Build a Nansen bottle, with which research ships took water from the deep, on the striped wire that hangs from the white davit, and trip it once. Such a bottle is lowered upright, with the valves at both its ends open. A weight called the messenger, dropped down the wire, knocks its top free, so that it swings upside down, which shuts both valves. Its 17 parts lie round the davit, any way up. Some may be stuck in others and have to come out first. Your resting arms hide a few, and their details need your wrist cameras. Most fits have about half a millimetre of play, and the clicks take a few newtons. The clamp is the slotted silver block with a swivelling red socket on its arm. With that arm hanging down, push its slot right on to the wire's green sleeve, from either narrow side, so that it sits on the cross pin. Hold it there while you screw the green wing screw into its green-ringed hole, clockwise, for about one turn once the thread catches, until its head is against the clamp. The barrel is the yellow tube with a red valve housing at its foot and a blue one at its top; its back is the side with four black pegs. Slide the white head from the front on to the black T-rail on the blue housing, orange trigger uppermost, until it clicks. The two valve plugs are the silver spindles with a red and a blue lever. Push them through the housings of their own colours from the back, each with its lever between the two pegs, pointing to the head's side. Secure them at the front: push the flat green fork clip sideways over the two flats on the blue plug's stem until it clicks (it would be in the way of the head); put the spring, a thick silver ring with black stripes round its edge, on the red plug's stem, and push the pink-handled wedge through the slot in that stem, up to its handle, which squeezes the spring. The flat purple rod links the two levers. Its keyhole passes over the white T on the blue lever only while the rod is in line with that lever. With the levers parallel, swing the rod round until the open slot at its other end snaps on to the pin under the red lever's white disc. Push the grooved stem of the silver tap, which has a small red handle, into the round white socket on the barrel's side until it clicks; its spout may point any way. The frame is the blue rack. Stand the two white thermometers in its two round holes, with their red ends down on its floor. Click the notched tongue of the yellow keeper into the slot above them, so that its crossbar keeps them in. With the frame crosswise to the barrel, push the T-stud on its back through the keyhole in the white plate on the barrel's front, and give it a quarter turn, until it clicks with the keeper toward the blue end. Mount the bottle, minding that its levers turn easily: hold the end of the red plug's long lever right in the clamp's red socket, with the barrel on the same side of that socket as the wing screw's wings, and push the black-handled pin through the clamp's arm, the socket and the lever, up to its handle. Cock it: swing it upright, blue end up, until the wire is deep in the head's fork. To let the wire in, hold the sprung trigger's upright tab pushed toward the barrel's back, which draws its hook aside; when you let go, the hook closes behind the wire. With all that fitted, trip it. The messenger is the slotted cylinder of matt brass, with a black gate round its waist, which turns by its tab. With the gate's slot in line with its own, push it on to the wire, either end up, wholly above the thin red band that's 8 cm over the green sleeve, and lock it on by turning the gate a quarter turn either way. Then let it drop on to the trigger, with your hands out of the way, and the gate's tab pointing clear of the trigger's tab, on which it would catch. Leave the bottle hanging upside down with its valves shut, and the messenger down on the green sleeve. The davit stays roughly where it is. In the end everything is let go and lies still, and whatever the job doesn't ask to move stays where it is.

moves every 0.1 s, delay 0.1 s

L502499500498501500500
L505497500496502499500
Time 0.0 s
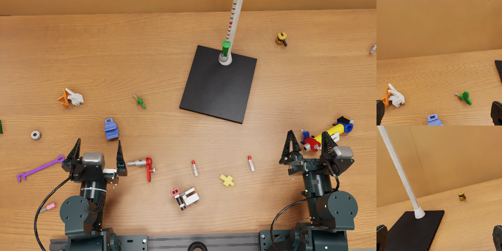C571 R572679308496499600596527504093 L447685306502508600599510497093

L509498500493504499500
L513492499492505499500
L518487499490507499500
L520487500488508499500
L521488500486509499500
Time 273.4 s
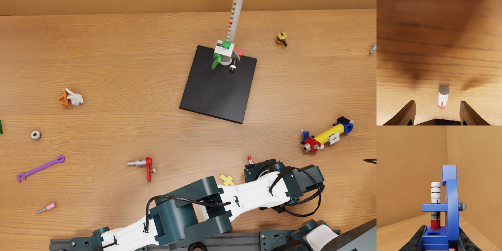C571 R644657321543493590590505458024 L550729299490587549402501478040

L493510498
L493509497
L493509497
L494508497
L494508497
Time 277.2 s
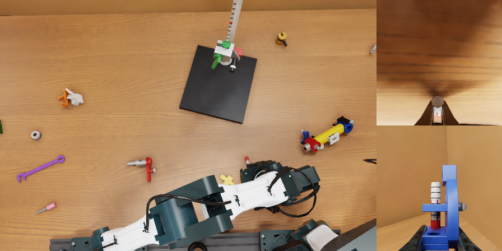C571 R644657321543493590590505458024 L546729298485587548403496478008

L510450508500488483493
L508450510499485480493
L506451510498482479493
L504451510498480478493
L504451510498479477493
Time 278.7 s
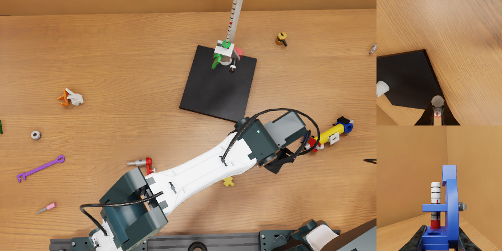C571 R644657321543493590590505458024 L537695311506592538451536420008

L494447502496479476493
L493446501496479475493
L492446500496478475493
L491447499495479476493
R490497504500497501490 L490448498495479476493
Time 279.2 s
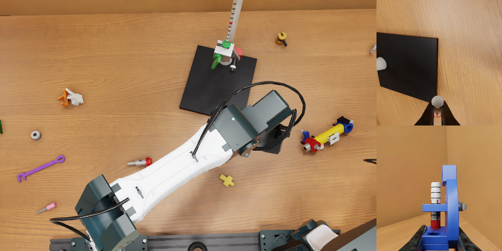C571 R644657321543493590590505458024 L531682313516592537483539410008

R480494509500493501490 L490448498495479476493
R470494514500490501490 L488448498495479476493
R464495518500488501490 L488449499495480475493
R460498519499487502490 L490453501496482476493
R458499518499486503490 L492456502496484478493
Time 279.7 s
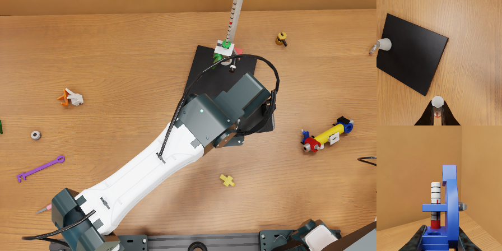C571 R633654325532493594595504468024 L524670316527589537516534407008

R459498516499487503490 L495461502497486480493
R458498514499487503490 L494463502497487481493
R457498513499487503490 L493464503497488481493
R456498512499486503490 L492463504498488480493
R470500508499491503490 L497467501499492484493
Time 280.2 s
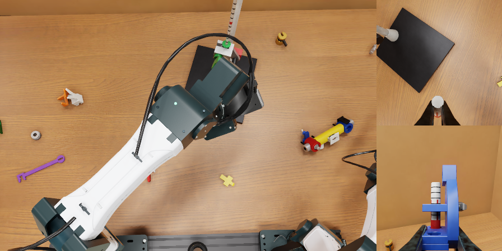C571 R616651331515493599599504486024 L519664319534586538538525411008

R469501506498490503490 L496468499499492484493
R464501506498489503490 L494469500498491484493
R456499506498487503490 L490467502498489483493
R468499504499490502490 L494470500499492486493
R469499502499490502490 L495470499499493485493
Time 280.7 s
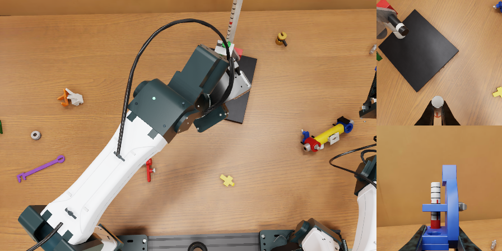C571 R602649333500494600600504501024 L515660322539583540551517416008

R464499502499489502490 L493470500499492484493
R456497501499487502490 L490467501499490483493
R468498501499490502490 L493471497499493486493
R469499500498490502490 L493473496498493486493
R464500500498488502490 L492472498498492485493
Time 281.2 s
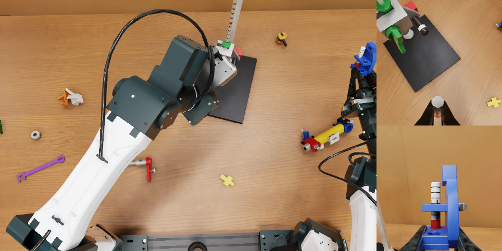C571 R589648333486494599599504514024 L511655324543580542562508422008

R456496499499486502490 L488469500498490483493
R469497499499490502490 L493471497499493486493
R469500501499490502490 L493471495499493485493
R465502503498488502490 L492470496499493484493
R459502504498486502490 L488468497499491483493
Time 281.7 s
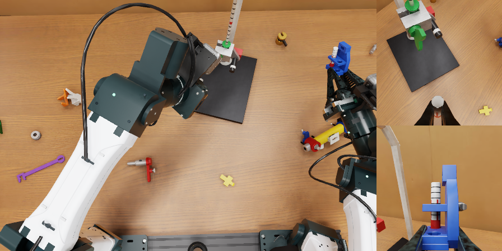C571 R574646333469494595595504531024 L506651327548575546572496431008

R457503506499487502490 L487468496498491482493
R457503508499487502490 L487468495498491482493
R458504509498488502490 L487469495498491482493
R460505508498489502490 L488468494498492482493
R459502506499489501490 L488468493498492482493
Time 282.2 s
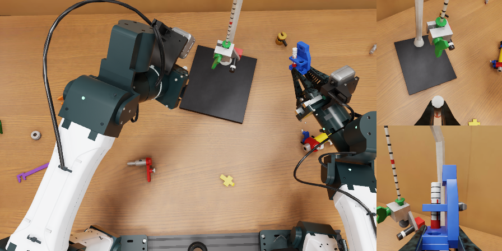C571 R555648334450494586586504550024 L498643330553568552580482443008

R459500505500489501490 L488468492498492482493
R471499505500493501490 L493471491500495485493
R471497504500493501490 L493471490500495485493
R467496502501492501490 L492471490500495485493
R459497500501489501490 L489471490499494484493
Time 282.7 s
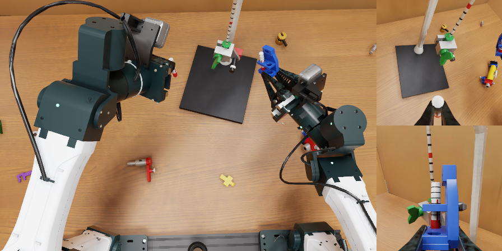C571 R540651333437494577577504563024 L492636330556560557582468453008

R470495502501493501490 L493475490500496487493
R470496501501493501490 L497479489500497488493
R466494498502492502490 L499482489500498488493
R459496496501490501490 L497483489500497488493
R471496499500493501490 L498484489500498490493
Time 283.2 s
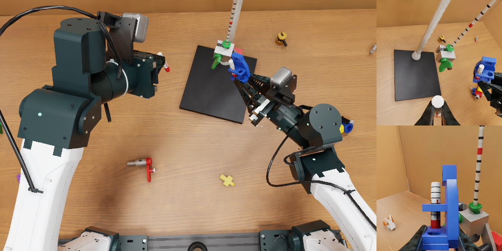C571 R525652330425493566566504575024 L488633330558554561581458460008

R471497497500493501490 L503489488501499492493
R468497494501492502490 L507492489501500493493
R464498492501491501490 L508495488501500494493
R473499496500494501490 L507493489501500495493
R478499497500496501490 L508494488501501496493
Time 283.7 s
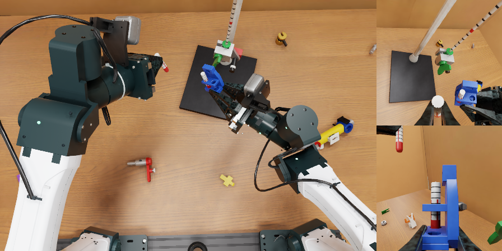C571 R513655325417493556556504583024 L488634330559551562580453463008

R481498498500497501490 L509494489502501496493
R482500497499497501490 L509495490502501497493
R484500499499497501490 L508494490502501497493
R486500500 L506493491502501498493
R489500501499499500490 L505491491502501498493
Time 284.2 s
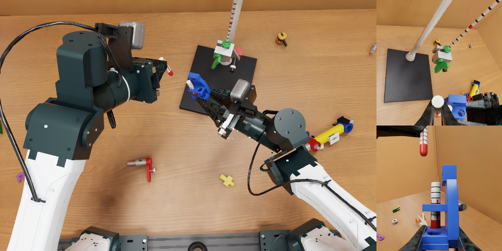C571 R507655322414493551551503586024 L490636329560551562579451463008

R490500501498499500490 L505490491503501498493
R491501501 L506491491503501498493
R490502500498499500490 L506492490503501498493
R490503501498499500490 L505491491502501498493
R491503502 L504490491502501498493
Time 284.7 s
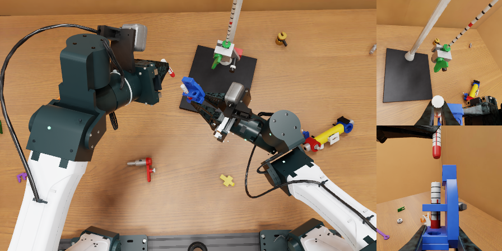C571 R504656320413493548548504587024 L491637329560550562579451463008

R493502503 L504489491502501498493
R495500504 L504489492502501498493
R496500505 L504489491503501498493
R496500505 L504489491503501498493
R496500505 L504489491502501498493
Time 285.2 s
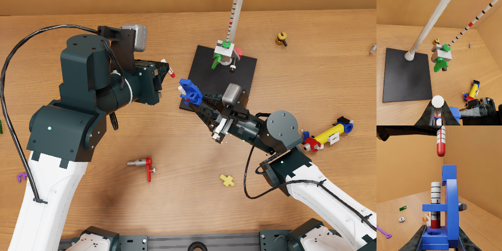C571 R504656320412493548548504588024 L491637329560550562579451463008

R496500505 L504489492502501498493
R496500505 L504489492502501498493
R497498504 L504489492502501498493
R498495503 L504489492503501498493
R499495502 L504489492503501498493
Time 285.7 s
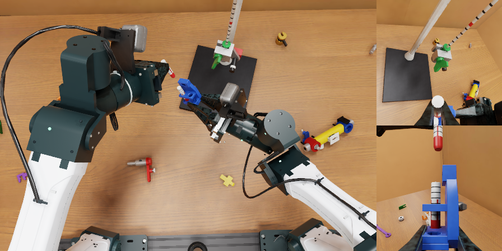C571 R503658320413495549549505587024 L491637328561550562579451463008

R499495501 L503490493
R499495501 L503492494
R499495501 L503493495
R499495501 L502494496
R499496501 L501495497
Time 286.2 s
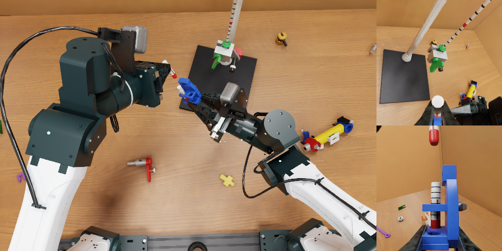C571 R503658321413495549549505587024 L492635328561548562578451462008

R499495501 L501495497
R499497501 L501495497
R499497501 L501495497
R499498500 L501495497
R499498501 L501496497
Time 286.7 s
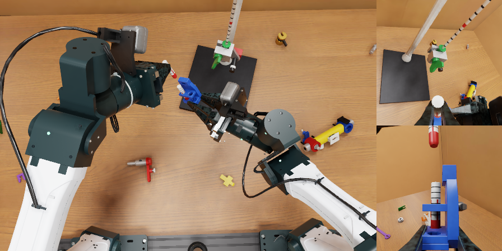C571 R503657321413494549549505587024 L492635327561548563578451461008

R499498500 L500497498
R499498500
R499498500
R499498501
R499498501
R500498501 L503503499
L505505498499501500493
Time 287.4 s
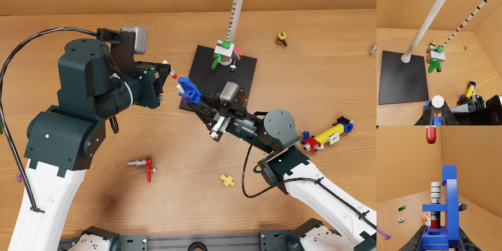C571 R503657321413494549549505587024 L492634327562547563578451461008

L506508498
L506509498499501501493
L506509498499501501493
L505508498
L504506499499501500493
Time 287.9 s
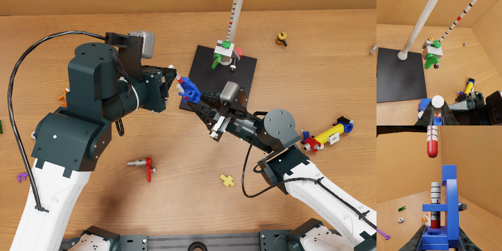C571 R503657321413494549549505587024 L495637326563548561577451459008

L504506499
L505507499
L504507498
L502505499
hold
